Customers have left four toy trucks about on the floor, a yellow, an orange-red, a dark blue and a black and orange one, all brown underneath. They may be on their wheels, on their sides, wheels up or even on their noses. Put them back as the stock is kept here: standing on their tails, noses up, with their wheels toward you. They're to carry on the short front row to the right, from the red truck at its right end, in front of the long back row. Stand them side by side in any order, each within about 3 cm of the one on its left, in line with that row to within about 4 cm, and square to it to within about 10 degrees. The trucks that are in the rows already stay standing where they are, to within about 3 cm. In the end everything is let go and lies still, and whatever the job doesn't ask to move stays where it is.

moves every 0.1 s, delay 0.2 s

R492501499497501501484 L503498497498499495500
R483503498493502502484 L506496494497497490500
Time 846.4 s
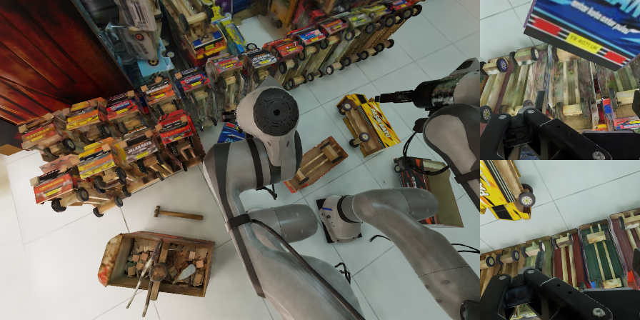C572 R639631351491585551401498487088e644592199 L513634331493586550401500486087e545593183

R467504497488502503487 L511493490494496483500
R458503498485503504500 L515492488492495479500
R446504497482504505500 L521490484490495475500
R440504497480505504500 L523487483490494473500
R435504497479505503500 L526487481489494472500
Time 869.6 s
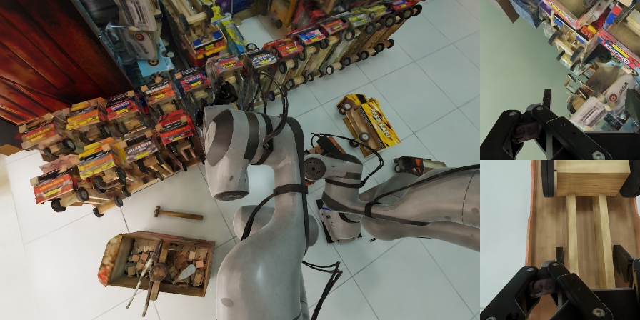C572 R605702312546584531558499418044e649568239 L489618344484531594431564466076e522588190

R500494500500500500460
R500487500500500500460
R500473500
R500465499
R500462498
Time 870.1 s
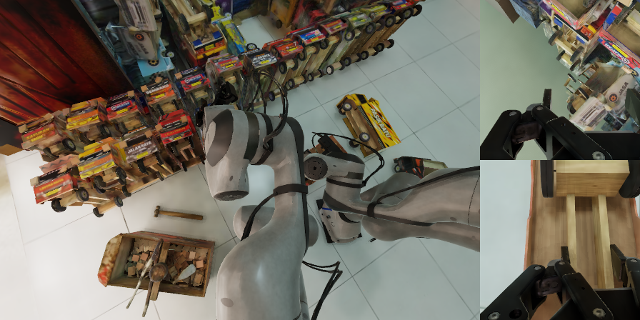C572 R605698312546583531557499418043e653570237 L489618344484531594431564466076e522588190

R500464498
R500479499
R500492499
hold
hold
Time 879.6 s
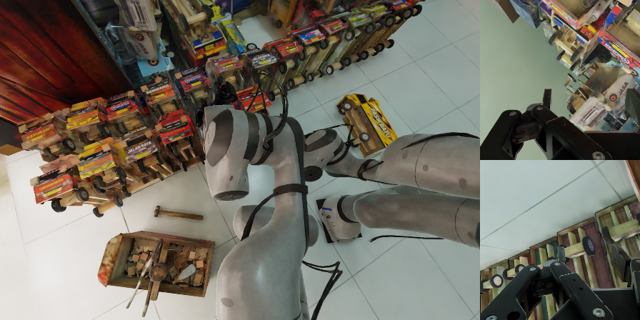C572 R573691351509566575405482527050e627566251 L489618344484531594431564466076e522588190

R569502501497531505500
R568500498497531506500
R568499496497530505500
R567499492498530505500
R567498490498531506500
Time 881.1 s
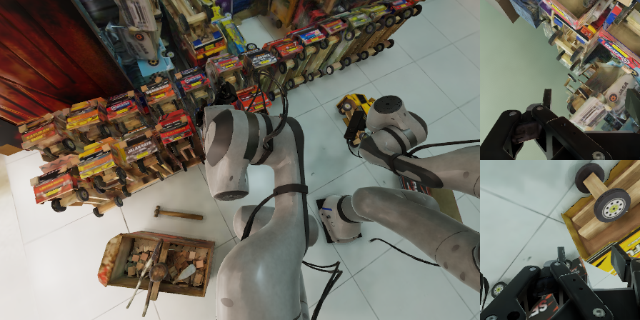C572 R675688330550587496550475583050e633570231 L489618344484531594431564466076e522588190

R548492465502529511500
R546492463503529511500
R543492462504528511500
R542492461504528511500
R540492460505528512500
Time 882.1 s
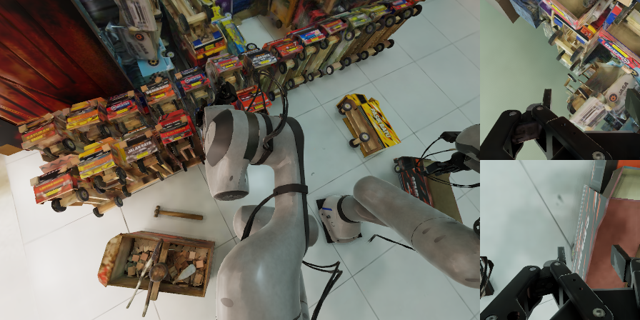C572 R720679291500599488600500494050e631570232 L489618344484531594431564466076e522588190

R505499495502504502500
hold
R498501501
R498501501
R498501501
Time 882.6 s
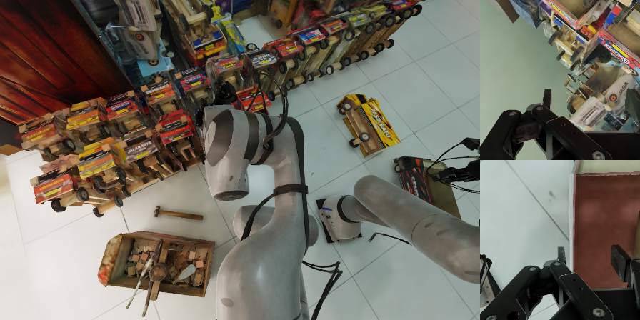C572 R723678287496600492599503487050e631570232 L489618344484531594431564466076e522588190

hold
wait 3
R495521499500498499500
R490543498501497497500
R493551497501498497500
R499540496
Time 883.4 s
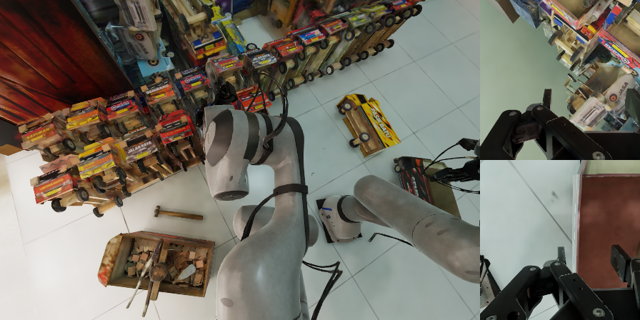C572 R721685287496600492599503489050e633569233 L489618344484531594431564466076e522588190

R504522497
R502517499
R500511500
R501507499
R501503500500500499460
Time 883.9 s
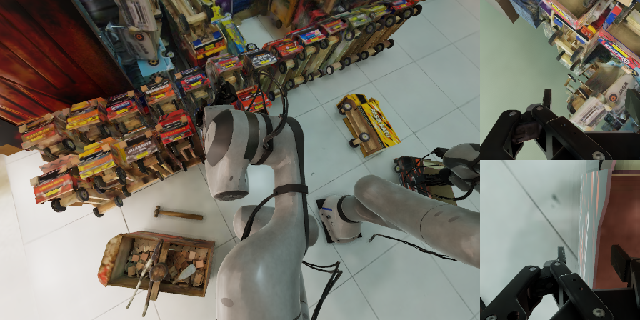C572 R720699286498600493599502489050e637567239 L489618344484531594431564466076e522588190

R501502500500500500460
R501501500500500500460
R501500500500500500463
R501500501500500500472
R500500500500500500481
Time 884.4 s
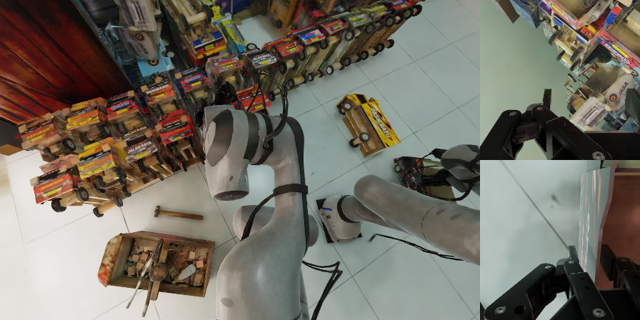C572 R720700285498600492599501489019e638567240 L489618344484531594431564466076e522588190

R500500500500500500490
hold
R500493500
R500486500
R500473500
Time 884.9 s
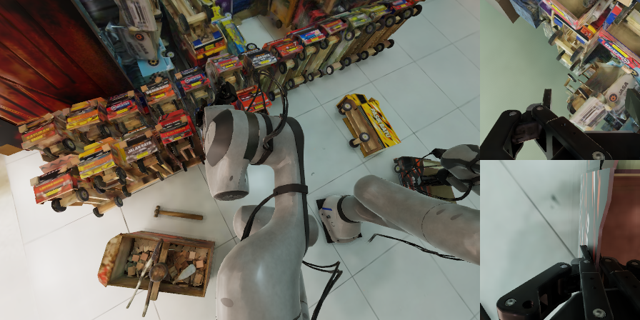C572 R720700285498600492599502490004e637568239 L489618344484531594431564466076e522588190

R501465500
R500462499
R500463499
R499478499
R500491499
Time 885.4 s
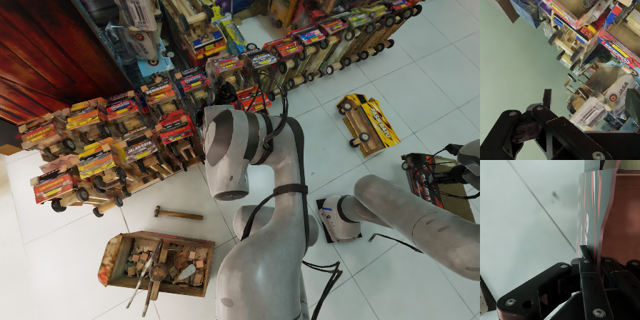C572 R720685286498600493599502489004e631570232 L489618344484531594431564466076e522588190

hold
hold
R502498500
R502498500
hold
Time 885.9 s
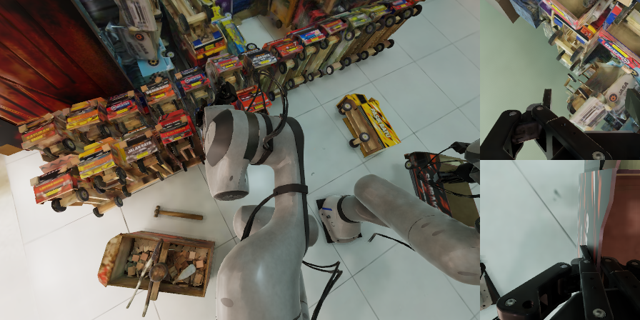C572 R720683285497600493599502489004e629570231 L489618344484531594431564466076e522588190

hold
hold
hold
R496490501500496502496 L508500502501502501500
R493479501501493505496 L516500504502504503500
R485461507502488511496 L532500507505508506500
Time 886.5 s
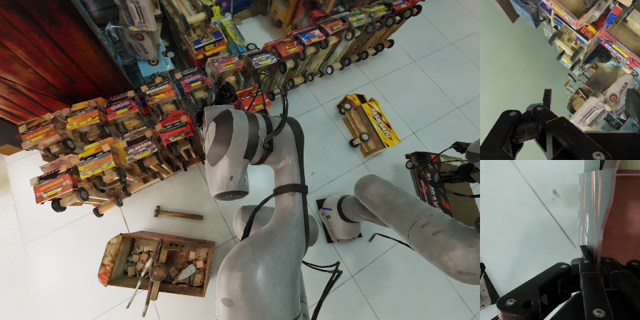C572 R720682285497600492600502492004e629571230 L490618344484531594431564467076e522589189

R480451511502483515496 L540501509507510508500
R474447522502479519496 L551504511510515509500
R472448530502476520496 L555506513511518510500
R469455538503475522496 L561507513512522509500
R468461541503476522496 L561508511511523508500e481508499
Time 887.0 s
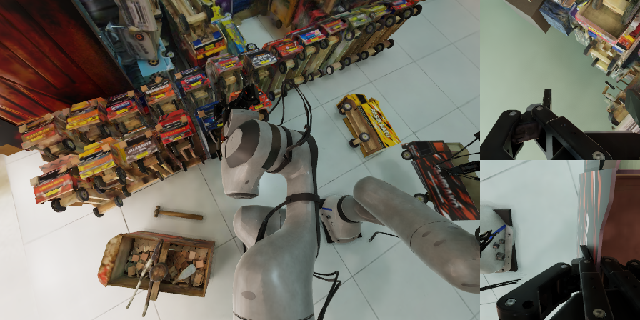C572 R709659294473596492593528525004e633571231 L512619350502517599417555493076e522591187

R466468543503477522496 L562511509510524507500e476505505
R465471543503477521496 L563514506509525507500
R462476544504477522496 L565515503507527507500
R461479543504478523496 L567516502505528507500
R460484539504480523496 L566517497501528507500
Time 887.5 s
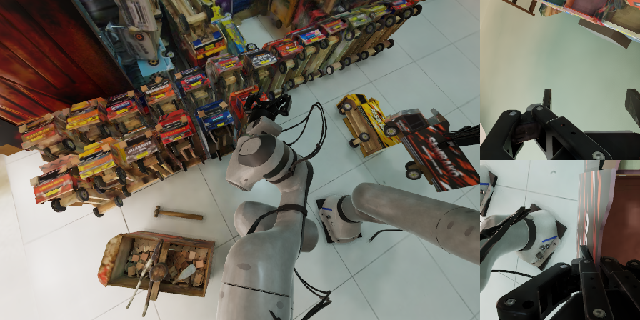C572 R690643317445581479555554563004e646567249 L546625353544503590417540539076e510593191

R460486536504482522496 L565517494498527508500
R459489530505483522496 L564516490495528508500e492478537
R459490526505484523496 L565515489493528508500e502472541
R459493520504486523496 L564517486489528508500
R458494517504486522496 L564515483486527509500
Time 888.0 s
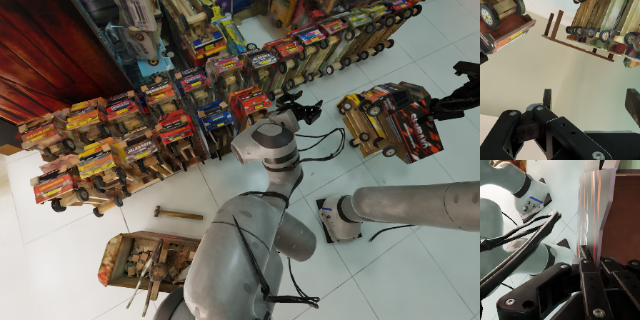C572 R668637335426557463505559580004e650567272 L581634349581515556442532575076e500585209

R464496510504489519496 L555512484486523508500
R469495506503492516496 L544510487487519506500
R481496502502495511496 L529506490490513504500
R486497500501497508496 L520504493493510503500
R494498499501498503496 L508500497497504501500
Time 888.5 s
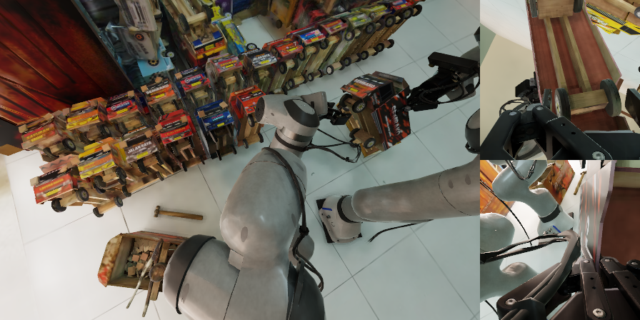C572 R650636341420535452472550582004e650570284 L608640341593534516469545584076e507573227

R497497498 L503500498
R500498497
R500498497
R500498497
R500498497
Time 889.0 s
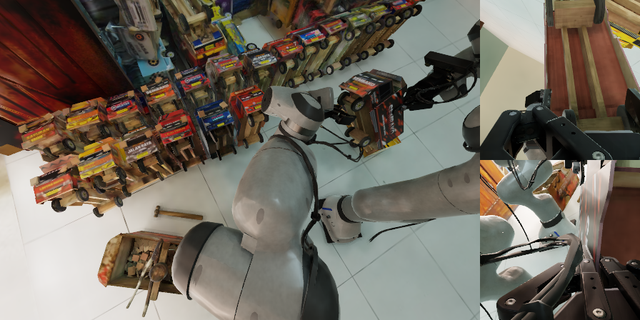C572 R648636341420534451470548583004e649570285 L610641340593535512471547583076e509571231

R500498498
hold
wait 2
L512508500500498495500
L525518499500496491500
L533527498501495489500
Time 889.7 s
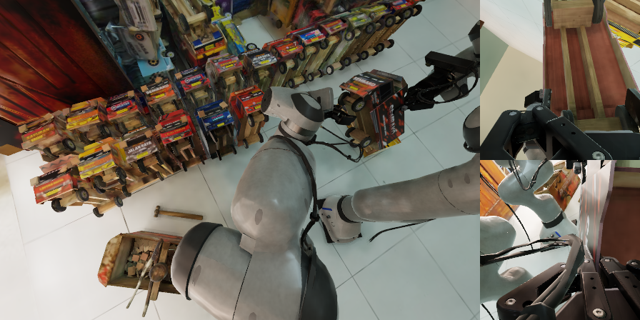C572 R648635341420533451470548582004e649570285 L611640340594533513472548583076e511571234

L532526500501495490500
L530515505501497493500
L532510507
L527504508
L519503506
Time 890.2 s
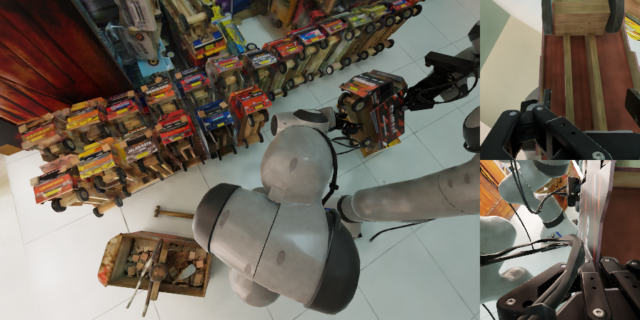C572 R648635340420533451470548582004e649570285 L627651340596520518474551582076e518568245

L509503502
L506501502
L504501501500500501460
L503501501500500500460
L501500500500500500460
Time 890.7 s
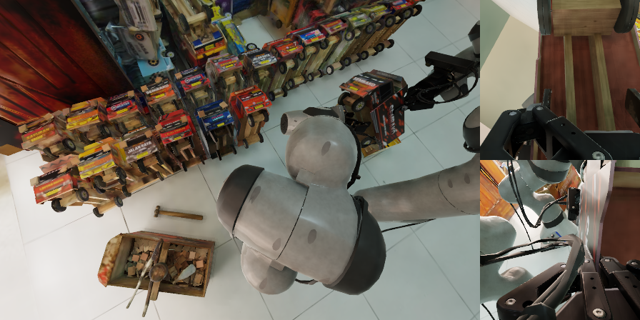C572 R648635341420534451470548582004e649570285 L633652341596520519473551582073e524566250

L501501500500500500460
L500501500500500500460
L500501500500500500460
L500501500500500500460
L500501500500500500460
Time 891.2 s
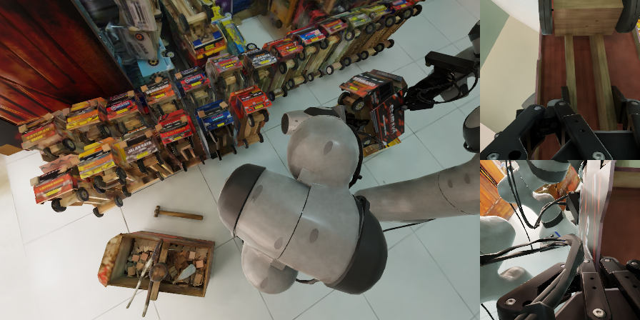C572 R648635341420534451470548582004e649570285 L633652341596520519473551582044e524566250

R501500499499500500540
R501500499499500500540
R501500500500500500540
R501501501500500500540
R512498508500500500532 L501496500
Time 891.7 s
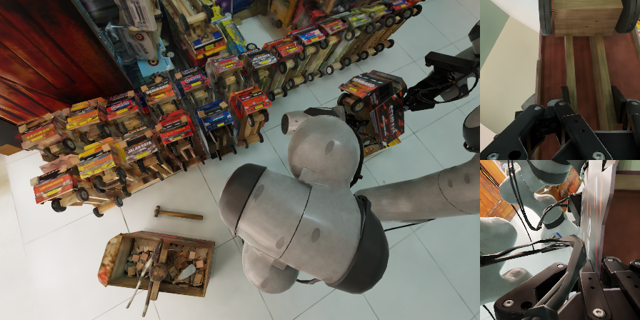C572 R648634340420533451469548582018e650570287 L633653341596521519473551582044e525566250

R523494514500500500524 L501496500
R536487523500500500515 L501498499
R540483525500500500506
R525489516 L491497505499496501490
R509497506 L482496512499492501490
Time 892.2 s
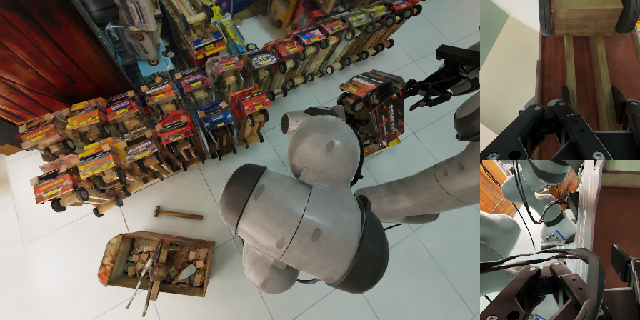C572 R660630348419533451470548582050e652574294 L633652341596520519473551582043e524566249

R497502499 L470495519497484503490
R498502500 L466498521494480505490
L468506520489478511490
L474509518486478512490
L479516515485479515490
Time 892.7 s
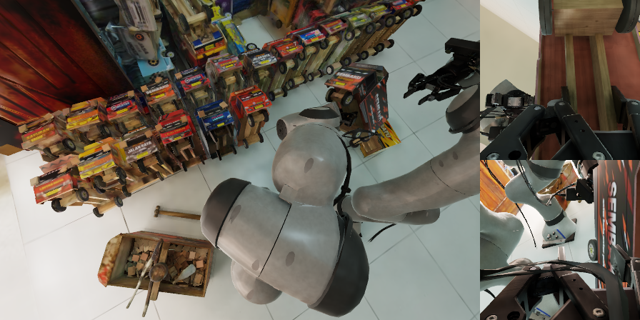C572 R663629349419533451469548582050e654577299 L619652351585530543448555565043e520567245

L482518513485479515490
L484521511485480516490
L485520510487481516490
L488516507491486514490
L489513506494489511490
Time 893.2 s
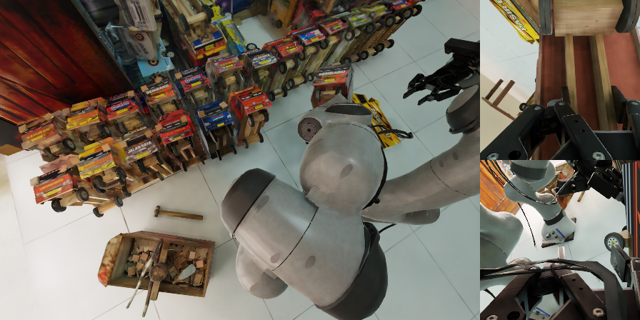C572 R662629349419533451470548582050e654577299 L608662356553563556416549524043e526566248

L483516506494487513490
L477522507493483517490e539502526
L471526509496480521490
L465528511499479522490
L452531510503479520490
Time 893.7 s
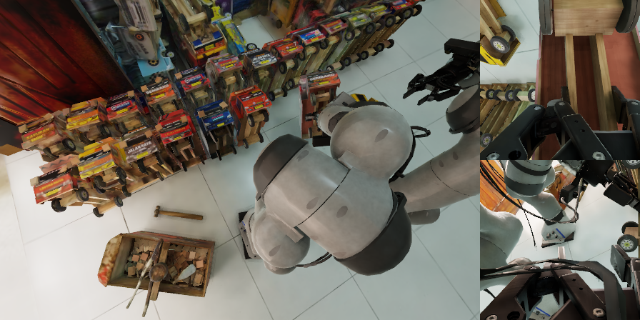C572 R662629349419533451470548582050e654577299 L598672358518580558403526495043e542567258

L449527510506480517490
L453518509508485512490
L459516506507488509490
L474507507506493505490
L480504506504495504490
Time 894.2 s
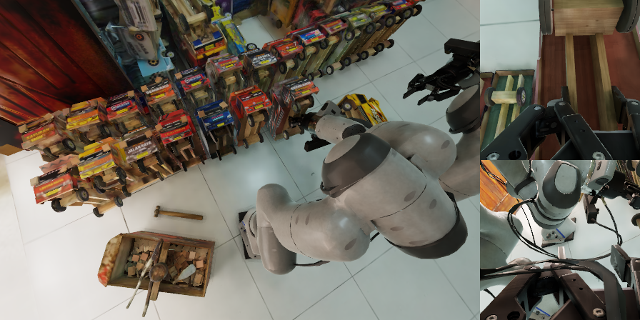C572 R662629349419533451470548582050e654577299 L574686362478575563407502464043e567572260

L491500504502498502490
L496497503e506502495
L499496502e504501495
L499497502
L499497502
